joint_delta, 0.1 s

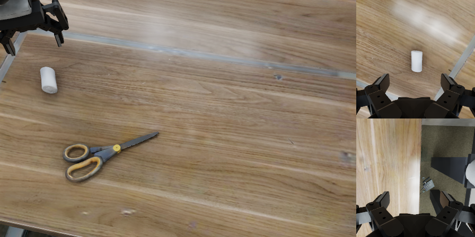R joints -1 -41 1 -155 -1 113 45, 325 -256 305, -2 -2 -100, -100 0 2, 85. L joints 12 28 0 -107 -1 135 122, 624 380 123, 0 -1 -100, -43 90 -1, 85. Camera 95 -11 794, 52 10 -85, 19 -98 0

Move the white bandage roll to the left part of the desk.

L498491502492504498496499
